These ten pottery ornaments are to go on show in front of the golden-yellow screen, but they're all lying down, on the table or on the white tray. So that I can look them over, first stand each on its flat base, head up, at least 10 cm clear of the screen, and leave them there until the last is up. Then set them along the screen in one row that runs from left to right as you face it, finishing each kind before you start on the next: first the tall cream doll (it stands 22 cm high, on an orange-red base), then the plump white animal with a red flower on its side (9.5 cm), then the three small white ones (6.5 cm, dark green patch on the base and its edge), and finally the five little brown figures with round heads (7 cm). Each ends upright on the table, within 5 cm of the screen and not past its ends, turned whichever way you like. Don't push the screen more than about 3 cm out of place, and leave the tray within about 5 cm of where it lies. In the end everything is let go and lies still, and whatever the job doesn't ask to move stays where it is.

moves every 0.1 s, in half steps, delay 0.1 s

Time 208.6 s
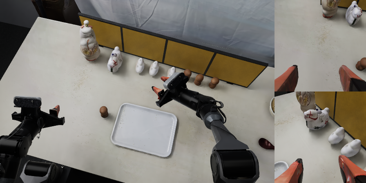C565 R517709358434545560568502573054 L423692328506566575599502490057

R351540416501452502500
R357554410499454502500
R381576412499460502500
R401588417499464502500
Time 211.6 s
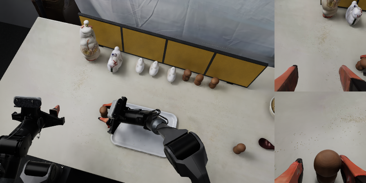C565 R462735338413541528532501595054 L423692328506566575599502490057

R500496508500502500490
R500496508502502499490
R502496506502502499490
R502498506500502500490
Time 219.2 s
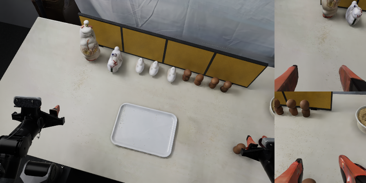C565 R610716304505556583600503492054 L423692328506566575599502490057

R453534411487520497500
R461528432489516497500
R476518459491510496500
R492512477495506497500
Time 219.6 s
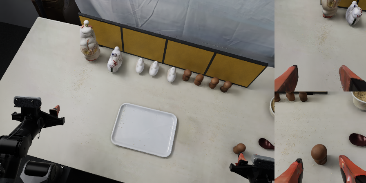C565 R602720290513560579598503481054 L423692328506566575599502490057

R501506487
R504504491
R502504491
R502504491
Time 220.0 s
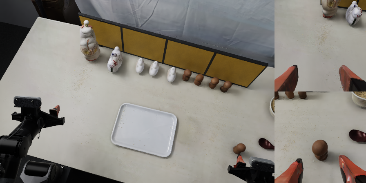C565 R601721289514561578598502480054 L423692328506566575599502490057

R500504494
R501504496
R499504498
hold
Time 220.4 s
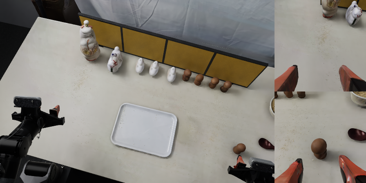C565 R601721288515561578598502479054 L423692328506566575599502490057

hold
hold
hold
R501516512506494498500
R502534524510490497500
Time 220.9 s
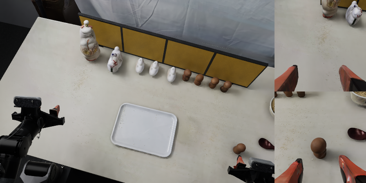C565 R601722288516562577598501479054 L423692328506566575599502490057

R502544537514488498500
R504542546518488497500
R503534549516490498500
R505530550516492498500
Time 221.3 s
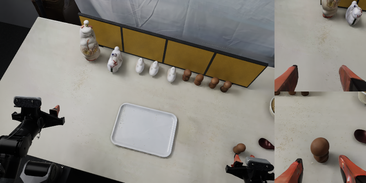C565 R602729293511557581599501486054 L423692328506566575599502490057

R506524546512494499500
R508518544510496499500
R511512539510498497500
R509508535508498498500
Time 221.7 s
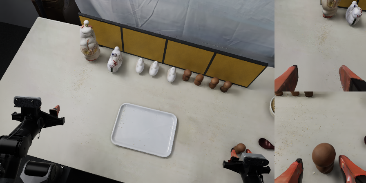C565 R601734299508554584599502490054 L423692328506566575599502490057

R509502525506500498500
R507498517
R505496511504500501495
R505496509504500501495
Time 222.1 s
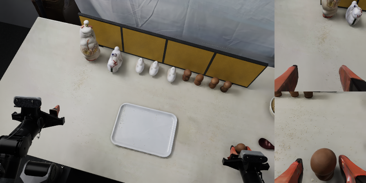C565 R602735301508553584599501490054 L423692328506566575599502490057

R505496509504500501490
R503496510504500501490
R502496508504500501490
R502498506502500501490
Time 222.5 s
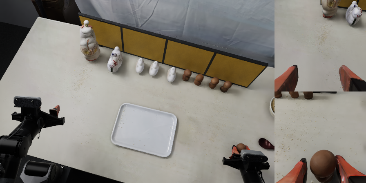C565 R602735302508552585599501490041 L423692328506566575599502490057

R501498502502500499490
R500500500500500500490
R500500500500500500495
R500500500500500500495
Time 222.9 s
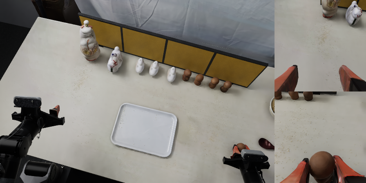C565 R603735302508551585599501490036 L423692328506566575599502490057

R500500500500500500495
R500500500500500500505
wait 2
R501480502
R499460504502498501500
R515438517500498500500
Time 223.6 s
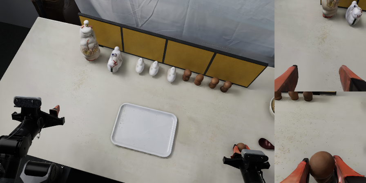C565 R603734303508551586599502489036 L423692328506566575599502490057

R527428530496498499500
R555442566491500498500
R574460596489502497500
R577476622491502496500
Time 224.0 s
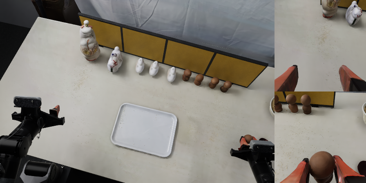C565 R607725308507551586600501492036 L423692328506566575599502490057

R570490634493504498500
R551502642496504499500
R540504647496506501500
R522506649501508502500
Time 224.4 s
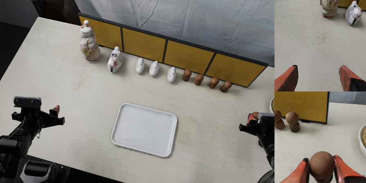C565 R618722333507554584600498493036 L423692328506566575599502490057

R510506653501508502500
R495512640503508503500
R486518630503508503500
R490528586503508503500
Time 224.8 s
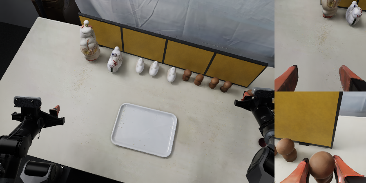C565 R619724356507553584600499492036 L423692328506566575599502490057

R500536546501508502500
R508530514500506500500
R515520502499506498500
R513510501
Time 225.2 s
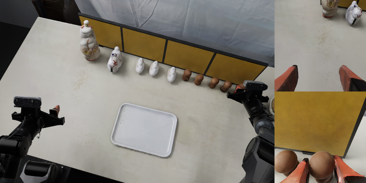C565 R615731367507553584599502490036 L423692328506566575599502490057

R511506501
R509506502
R507506502
R505502503
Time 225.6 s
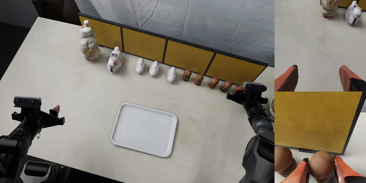C565 R616734367509554584599502488036 L423692328506566575599502490057

R505500503
R504500501
R504498501
R504500499499500498522
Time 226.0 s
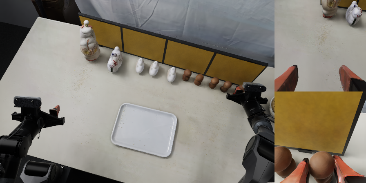C565 R616735367509553585599502488036 L423692328506566575599502490057

R504500499499500498522
R504498499499500498514
R504496499
R504496499
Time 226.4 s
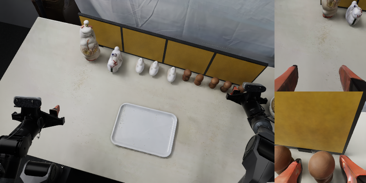C565 R616735367509553584599502489057 L423692328506566575599502490057

R504496499
R504496499
R504496499
R504496499
hold
R504498499
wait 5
R500470484
R499444467501502498500
R502404448502510493500
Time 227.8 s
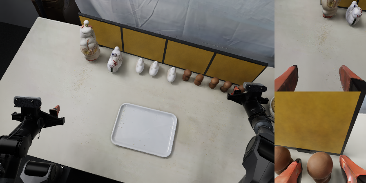C565 R617733366509553585599500489057 L423692328506566575599502490057

R505380436501516489500
R508370423500526484512
R510366414501532481512
R500378401500534484516
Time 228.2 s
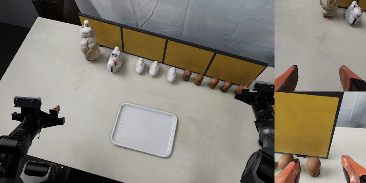C565 R619711356522549584598491480065 L423692328506566575599502490057

R489388393499534488510
R470408382494532493515
R458424370493532498510
R444450362489526505515
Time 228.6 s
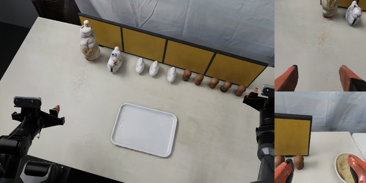C565 R618690338543546578590482462084 L423692328506566575599502490057

R434468356489524511511
R417494357486514518508
R406512360485508523500
R393534367485498527500
